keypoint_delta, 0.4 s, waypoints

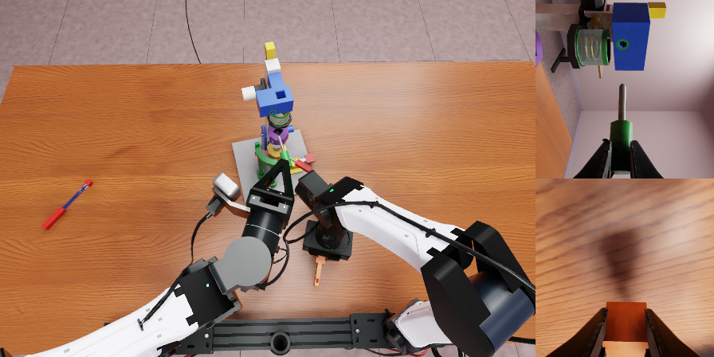R 131 753 110, -4 96 -28, 97 -3 -24, 21. L 27 473 210, 29 -1 96, 0 -100 -1, 13. Camera 795, 1 93 38, 100 -1 0

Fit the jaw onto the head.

R528412535463491588418505592 L499497501500515501500490500
